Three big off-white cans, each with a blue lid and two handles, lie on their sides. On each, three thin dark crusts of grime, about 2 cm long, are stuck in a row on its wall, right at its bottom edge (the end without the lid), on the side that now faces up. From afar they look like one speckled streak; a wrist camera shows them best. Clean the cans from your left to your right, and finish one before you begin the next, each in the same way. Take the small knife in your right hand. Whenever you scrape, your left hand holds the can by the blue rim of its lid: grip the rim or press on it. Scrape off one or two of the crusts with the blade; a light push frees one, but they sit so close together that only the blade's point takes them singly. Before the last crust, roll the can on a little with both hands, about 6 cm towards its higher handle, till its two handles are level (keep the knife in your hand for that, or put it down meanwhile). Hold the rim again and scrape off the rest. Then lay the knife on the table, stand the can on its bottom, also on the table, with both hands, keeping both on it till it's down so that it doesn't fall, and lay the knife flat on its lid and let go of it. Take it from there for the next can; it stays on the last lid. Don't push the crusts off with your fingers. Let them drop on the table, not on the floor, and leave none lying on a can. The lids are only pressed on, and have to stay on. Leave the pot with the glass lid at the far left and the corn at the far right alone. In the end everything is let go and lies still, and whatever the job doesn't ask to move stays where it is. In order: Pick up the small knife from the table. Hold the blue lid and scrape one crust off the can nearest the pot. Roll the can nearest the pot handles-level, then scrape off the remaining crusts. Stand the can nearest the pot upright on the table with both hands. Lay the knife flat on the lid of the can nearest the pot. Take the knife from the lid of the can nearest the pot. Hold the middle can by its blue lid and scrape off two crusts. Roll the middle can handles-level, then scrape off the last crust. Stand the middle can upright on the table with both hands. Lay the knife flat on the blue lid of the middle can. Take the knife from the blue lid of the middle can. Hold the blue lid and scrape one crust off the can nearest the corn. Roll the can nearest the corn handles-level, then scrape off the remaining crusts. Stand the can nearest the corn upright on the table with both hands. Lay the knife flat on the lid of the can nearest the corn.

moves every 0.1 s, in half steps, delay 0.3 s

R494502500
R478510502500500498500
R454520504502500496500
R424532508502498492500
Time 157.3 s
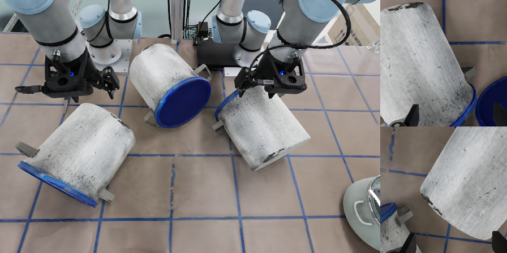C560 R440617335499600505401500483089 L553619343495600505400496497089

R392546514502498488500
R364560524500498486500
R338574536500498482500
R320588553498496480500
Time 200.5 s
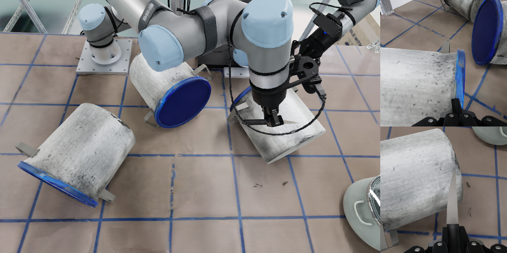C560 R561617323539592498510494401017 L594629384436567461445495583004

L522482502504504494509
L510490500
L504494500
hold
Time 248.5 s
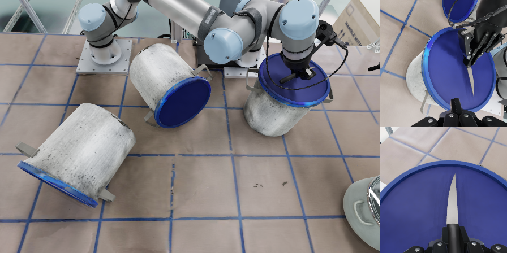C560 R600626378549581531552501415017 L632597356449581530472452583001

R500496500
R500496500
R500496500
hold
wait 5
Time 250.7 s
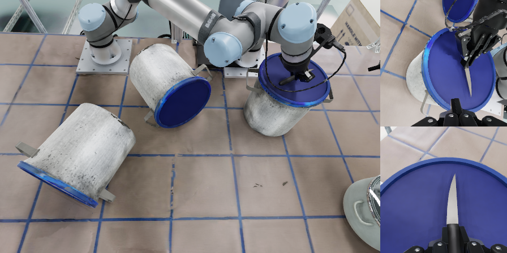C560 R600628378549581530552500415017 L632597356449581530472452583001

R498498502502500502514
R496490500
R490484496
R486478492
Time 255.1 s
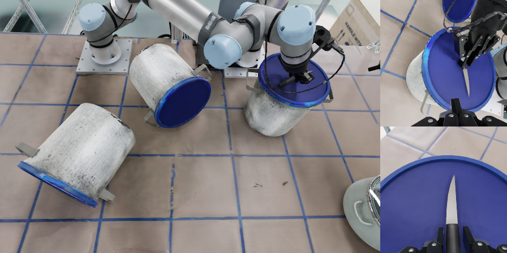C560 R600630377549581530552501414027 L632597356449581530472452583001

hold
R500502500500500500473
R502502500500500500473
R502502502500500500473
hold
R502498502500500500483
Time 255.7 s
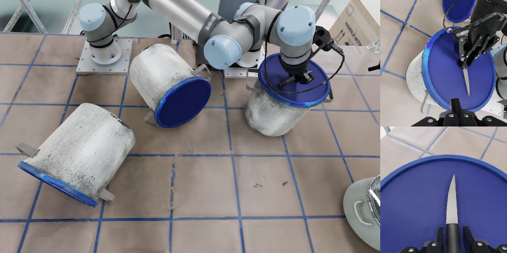C560 R600630377549581530552501414027 L632597356449581530472452583001

R502494502500500500483
R482472504494502504483
R460450508486502506490
R440436510480504508490
R426428512476504510490
R440444510480502508490
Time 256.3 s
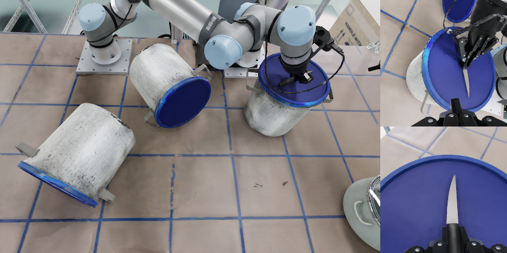C560 R600630378549582530552501414018 L632597356449581530472452583001

R458460506486502506490
R476474504492500504490
R488484502
R492490502
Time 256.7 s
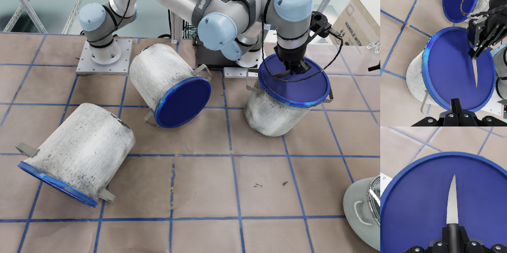C560 R593623379546586522550495414018 L632597356449581530472452583001

R496492502
R498492500
R498496500
hold
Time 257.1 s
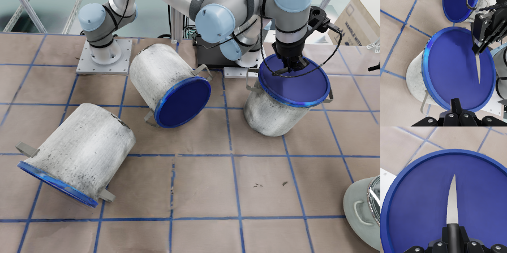C560 R591621379545587520550494414018 L632597356449581530472452583001

hold
hold
hold
hold
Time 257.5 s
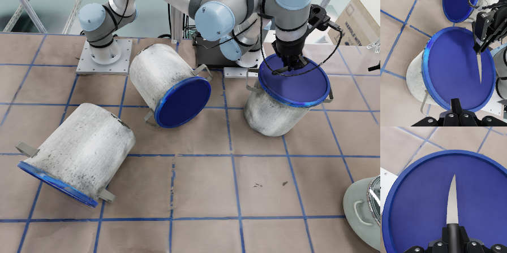C560 R590620379545587520551494414018 L632597356449581530472452583001

R490498494
R456486478498502500490
R404468456494502504490
R338448436490502506490
R270434425486502510490
R302444441488500508490
R256442447486500512490
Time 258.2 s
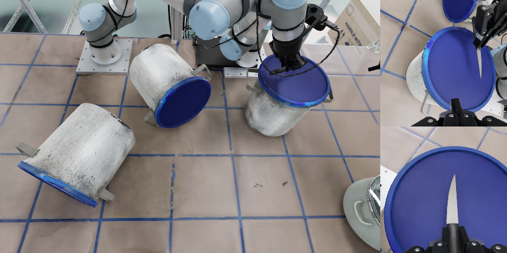C560 R586619377545587519550493414017 L632597356449581530472452583001

R212444463486500514490
R262456475490500512490
R216462495490500514490
R290476505492500510490
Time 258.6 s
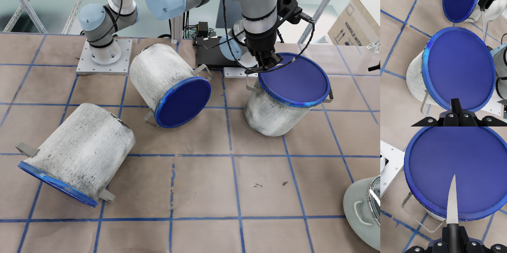C560 R560611369542590514550490414017 L632597356449581530472452583001

R246484527492498514490
R212496557492498516490
R262502555494498514490
R238518585494496516490
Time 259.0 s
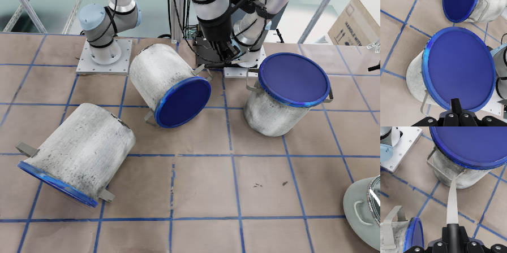C560 R529606366537592510551489414017 L632597356449581530472452583001

R312518571496496512490
R294534597498496514490
R288552619500496514490
R330546601500496512490
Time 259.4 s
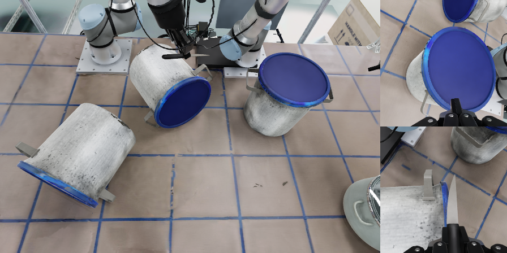C560 R498606373531595507552489415017 L632597356449581530472452583001

R330560617500496512490
R346570622502496512490
R358578624502496512490
R380576616504496510490
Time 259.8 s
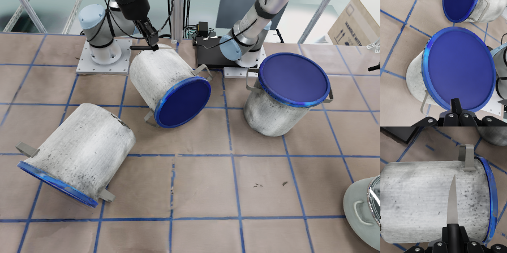C560 R474610384526596507554491416017 L632597356449581530472452583001

R412562590504496508490
R444544562502496504490
R468526536
R484514520
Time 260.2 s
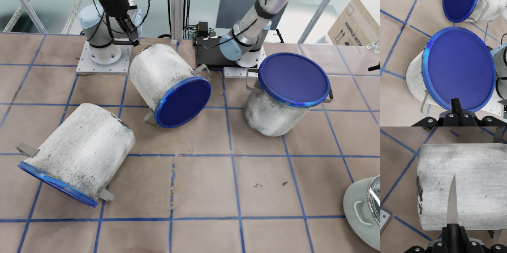C560 R457618398522597508556494417017 L632597356449581530472452583001

R492508510
R496504504
hold
hold
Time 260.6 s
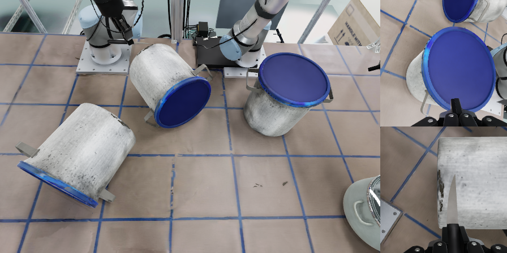C560 R452622404520597509557495418017 L632597356449581530472452583001

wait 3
L496502496
L484508486498500498500
L464516472496500494500
L436528454492500490500
L406540436486500488500
L376550422482500486500
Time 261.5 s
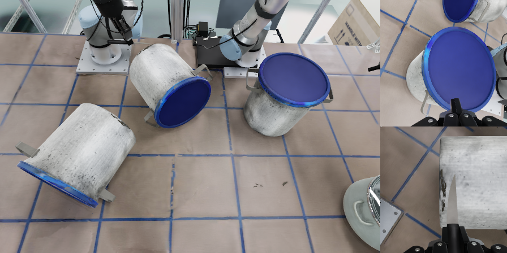C560 R452623405520598509557496418017 L632597355449581530472452583001

L346558412476498484500
L314564409472498484500
L286568411468498486500
L258570421464500490500
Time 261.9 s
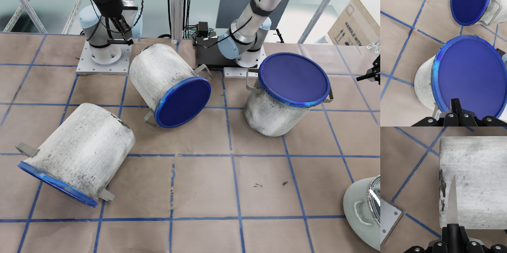C560 R452623405520598509557496418017 L622602349453584526470457585001

L308554445472500494500
L290552459470500496500
L274550475468502500500
L242552491464502504500
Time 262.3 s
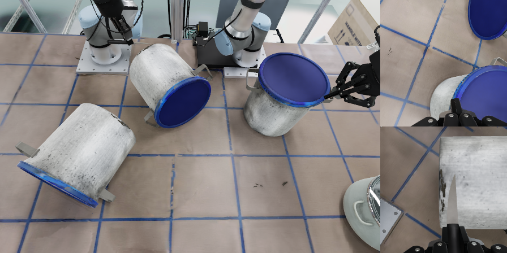C560 R452623404520598509557496418017 L598610338458590514467470589001

L290540499472502506500
L276538519470504510500
L266536539470506514500
L248536563468508518500
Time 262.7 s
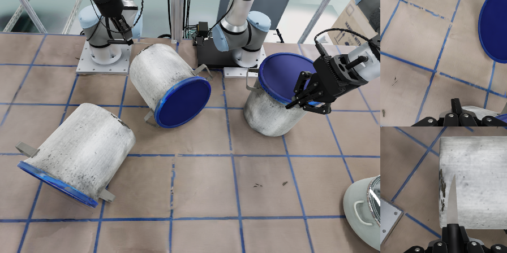C560 R452623404520598509557496418017 L572616334459591503467482593001

L298526557476506514500
L296524577476508518500
L302522595478508520500
L300520613478510522500
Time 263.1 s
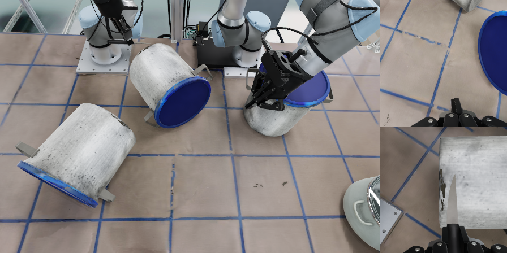C560 R452623404520598509557496418017 L545621337455589492469492595001

L306518625480512524500
L324516629482512524500
L350512622484512522500
L382510606488510518500
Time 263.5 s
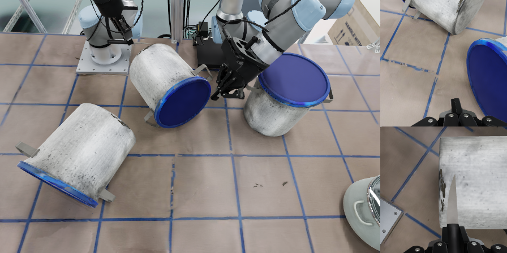C560 R452623404520598509557496418017 L521624347448584486473499596001

L416506582492508514500
L446504554494506510500
L470502532498504506500
L484502518
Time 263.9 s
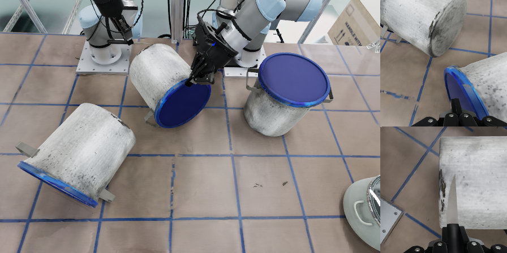C560 R452623404520598509557496418017 L502625361440578483477504597001

L492500508
L496500504
hold
hold
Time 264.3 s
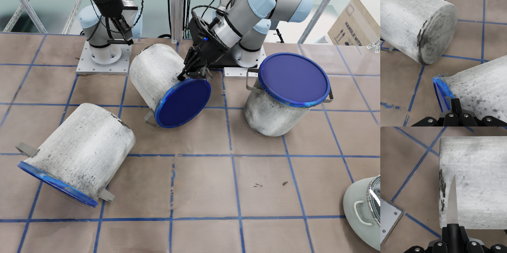C560 R452623404520598509557496418017 L497626366437576483479505598001

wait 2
L500504500
L500506500
L498508500
L498510500
L498510498
L498510498
L500510498
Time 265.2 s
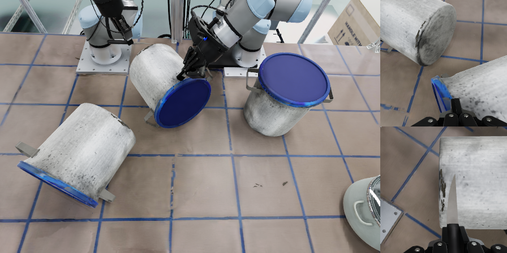C560 R452623404520598509557496418017 L497626366436575483479505598001

L500510498
L500510498
L500508498
L500508498
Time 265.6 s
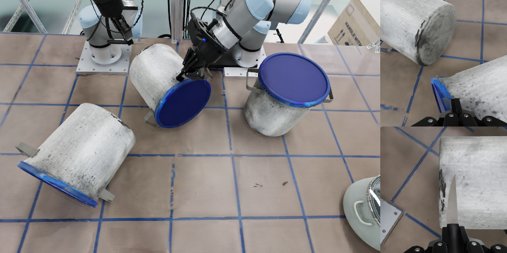C560 R452623404520598509557496418017 L496627366436575483479505598001

L500510498
L500510498
L500510498
L502510500
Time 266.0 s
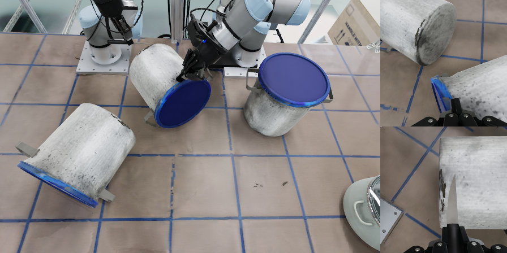C560 R452623404520598509557496418017 L496628366436575483479505598001

L502508500
L502508500
L502508498
L502508498
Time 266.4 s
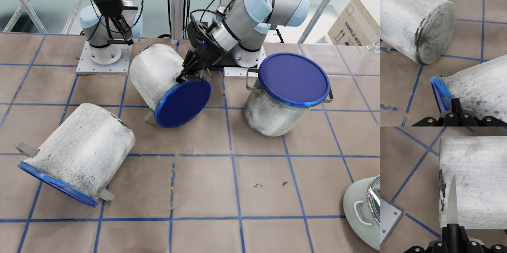C560 R452623404520598509557496418017 L496629366436575483479505598001

L502506498
L502504498
L502504498
L502504500
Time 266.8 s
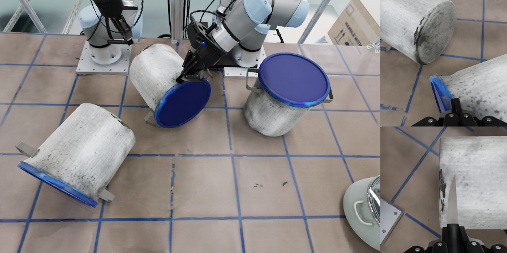C560 R452623404520598509557496418017 L496629366436575483479505598001

L502504500
L502504500
L502504500
L502504500
R500504502 L502504500
R500510502 L502504500
R500518504 L502504500
R500524504 L502504500
R498528506 L502504500
R498530508 L502504500
R494524514 L502504500
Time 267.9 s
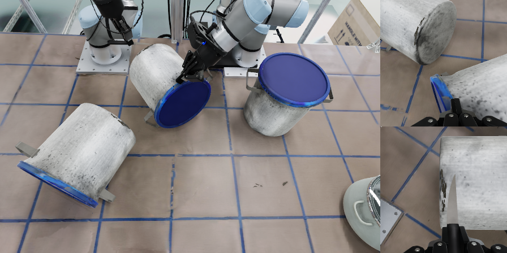C560 R452624405520597509557496418017 L496629366436575483479505598001

R490518520 L502504500
R486512524 L502504500
R482510526 L502504500
R482506528 L502504500
